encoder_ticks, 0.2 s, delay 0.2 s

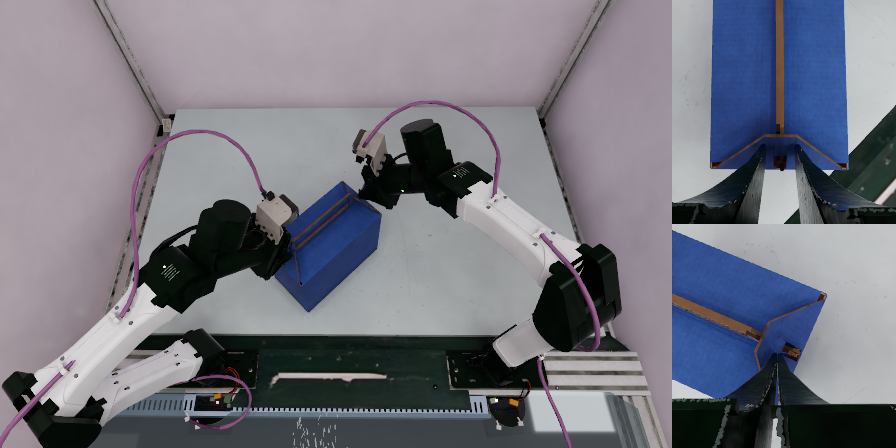R joints 31 88 74 -23 -31 -21, 321 -23 214, 31 79 -52, 93 -37 -1, 0. L joints -41 47 51 -40 5 3, 188 132 216, 55 -59 -59, -72 -69 1, 21. Camera -163 11 941, 49 3 -87, 0 -100 -3
2402,3047,2889,1782,1695,1811,0,1585,2583,2627,1594,2104,2085,21

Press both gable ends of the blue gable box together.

2405,3035,2874,1791,1706,1829,0,1586,2605,2634,1619,2101,2082,22
